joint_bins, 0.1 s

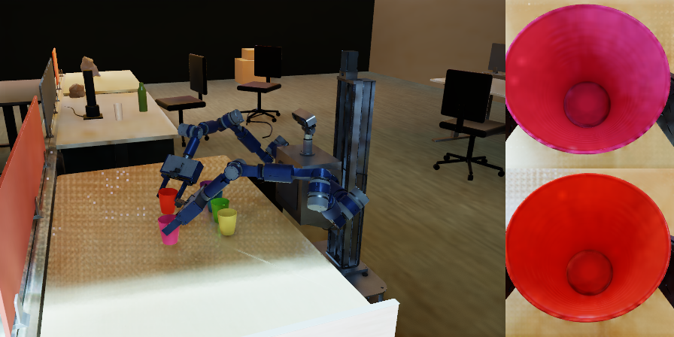R joints -132 -99 148 -50 144 50 2, 675 37 131, 54 50 -68, 71 -70 6, 75. L joints -50 57 41 -82 -126 43 -7, 707 277 128, 63 -35 -69, -48 -88 0, 73. Torso joints 185. Base. Camera 909 1707 854, -31 -89 -34, -94 33 0

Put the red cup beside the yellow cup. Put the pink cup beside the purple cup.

125 109 134 146 134 134 123 153 128 128 128 128 128 128 128 152 128 128 128 128
